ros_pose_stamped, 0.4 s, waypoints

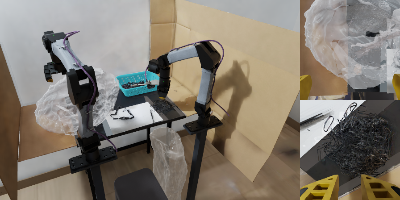R 231 -171 89, 3 2 -100, 80 -60 1, 21. L 280 350 301, 47 -2 -88, 0 -100 2, 92. Camera -773 368 796, 77 -35 -54, -41 -91 0
right_pose: {position: {x: 0.2310, y: -0.1710, z: 0.0890}, orientation: {x: -0.894, y: -0.449, z: -0.019, w: 0.002}}
right_gripper: {position: 0.0212}
left_pose: {position: {x: 0.2797, y: 0.3499, z: 0.3009}, orientation: {x: 0.970, y: 0.003, z: 0.242, w: 0.009}}
left_gripper: {position: 0.0917}

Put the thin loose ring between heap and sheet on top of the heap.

right_pose: {position: {x: 0.1718, y: -0.1481, z: 0.0486}, orientation: {x: -0.917, y: -0.399, z: 0.007, w: 0.001}}
right_gripper: {position: 0.0222}
left_pose: {position: {x: 0.2798, y: 0.3498, z: 0.3009}, orientation: {x: 0.970, y: 0.003, z: 0.243, w: 0.009}}
left_gripper: {position: 0.0928}
